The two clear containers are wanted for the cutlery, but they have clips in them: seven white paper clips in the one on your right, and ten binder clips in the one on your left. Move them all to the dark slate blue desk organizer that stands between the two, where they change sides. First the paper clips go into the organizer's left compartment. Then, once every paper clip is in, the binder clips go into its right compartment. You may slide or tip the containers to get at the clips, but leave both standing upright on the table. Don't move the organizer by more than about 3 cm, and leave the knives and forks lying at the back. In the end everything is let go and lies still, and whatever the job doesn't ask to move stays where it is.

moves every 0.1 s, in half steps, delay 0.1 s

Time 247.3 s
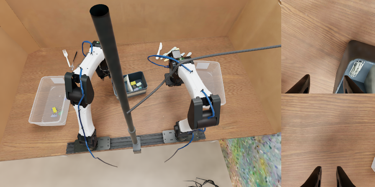C563 R539708367499599517600500509019 L439711380487599494584514553040

L429484480501488484500
L430482482501488484500
L430482482501488484500
L432484481501490484500
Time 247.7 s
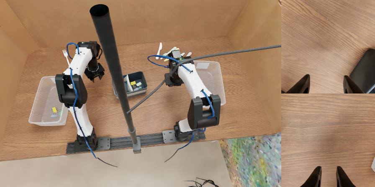C563 R539708367499599517600500509019 L425711377493599490579512561040

L431484479501490484495
L430482478501490484495
L430482478502488486500
L430484482504488487500
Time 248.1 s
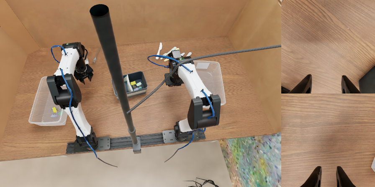C563 R539708367499599517600500509019 L411712374499599486573510567036

L429484485506490486500
L431484488506490486500
L428484492510490488500
L427488497513490491500
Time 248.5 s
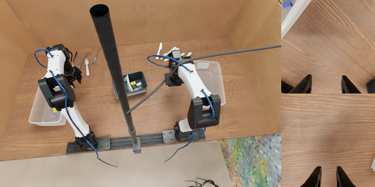C563 R539708367499599517600500509019 L397711369505599485567507574036

L427494497512490489500
L423498499513490491500
L421500500513490491500
L423502499512490492500
